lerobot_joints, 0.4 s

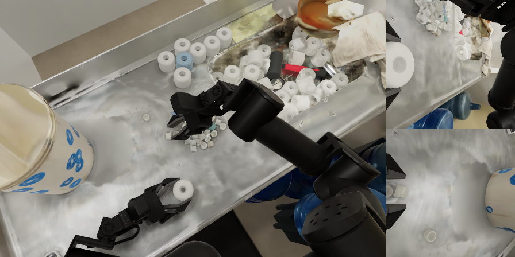R joints -5 -38 14 -120 4 43 71, 402 -152 169, 16 69 -70, 97 -23 0, 34. L joints 6 29 -38 -123 2 22 -48, 240 -80 157, -2 -94 -34, -100 2 0, 56. Camera 170 -73 880, 28 -17 -94, -52 -85 0
{"right_j1.pos": -4.9, "right_j2.pos": -38.4, "right_j3.pos": 13.9, "right_j4.pos": -120.0, "right_j5.pos": 3.6, "right_j6.pos": 42.9, "right_j7.pos": 70.7, "right_grip.pos": 32, "left_j1.pos": 5.9, "left_j2.pos": 29.4, "left_j3.pos": -38.2, "left_j4.pos": -123.4, "left_j5.pos": 2.3, "left_j6.pos": 21.6, "left_j7.pos": -48.1, "left_grip.pos": 52}

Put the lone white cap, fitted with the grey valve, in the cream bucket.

{"right_j1.pos": -4.4, "right_j2.pos": -38.3, "right_j3.pos": 14.0, "right_j4.pos": -119.3, "right_j5.pos": 3.8, "right_j6.pos": 42.0, "right_j7.pos": 70.3, "right_grip.pos": 32, "left_j1.pos": 5.9, "left_j2.pos": 29.4, "left_j3.pos": -38.2, "left_j4.pos": -123.4, "left_j5.pos": 2.3, "left_j6.pos": 21.6, "left_j7.pos": -48.1, "left_grip.pos": 38}
